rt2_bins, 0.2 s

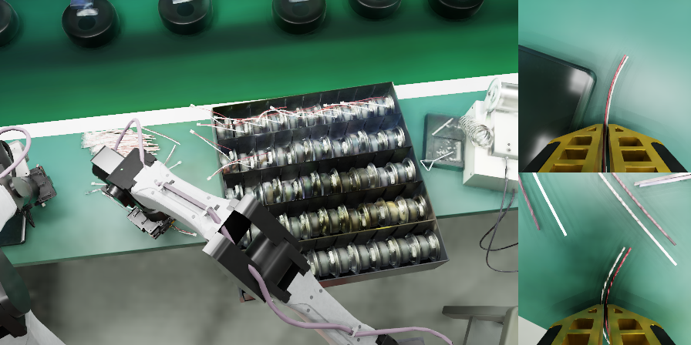R 317 124 12, -1 -1 -100, 69 -72 0, 2. L 418 397 13, 42 16 -89, 35 -94 0, 3. Camera 25 -47 919, 38 -3 -92, -11 -99 -2

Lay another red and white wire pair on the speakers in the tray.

0 128 129 142 128 128 128 255 130 129 142 128 127 128 255
